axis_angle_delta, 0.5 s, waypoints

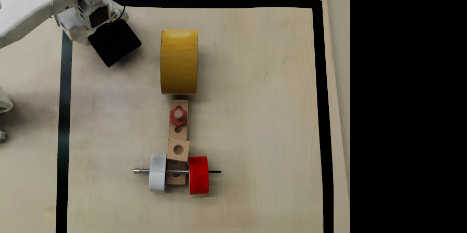R 165 119 34, -12 -10 -99, -80 -57 15, 59. Camera 286 -73 549, -1 14 -99, 100 1 -1

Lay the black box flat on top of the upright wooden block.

position: 0.2 0.1 0.2; rotation: 0.14 0.06 0.99 17.8; gripper: 1.8
